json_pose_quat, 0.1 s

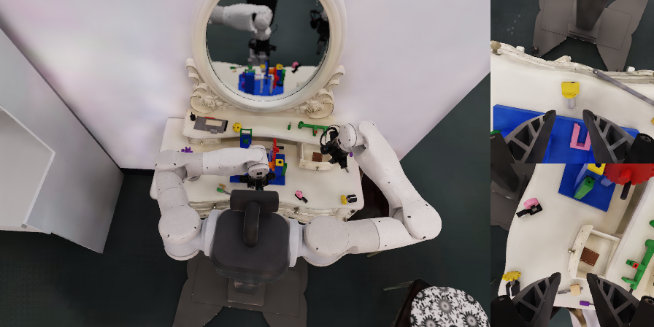R 387 -307 230, 19 10 -98, 94 28 21, 33. L 311 -21 75, 3 -3 -100, -17 98 -3, 33. Camera -199 12 1242, 47 2 -88, 6 -100 1
{"right": {"position": [0.387, -0.307, 0.230], "rotation": [0.047, 0.591, 0.799, 0.097], "gripper": 0.033}, "left": {"position": [0.311, -0.021, 0.075], "rotation": [0.014, -0.087, 0.996, -0.014], "gripper": 0.033}}

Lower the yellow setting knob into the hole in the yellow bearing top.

{"left": {"position": [0.314, -0.022, 0.055], "rotation": [0.019, -0.094, 0.995, -0.010]}}
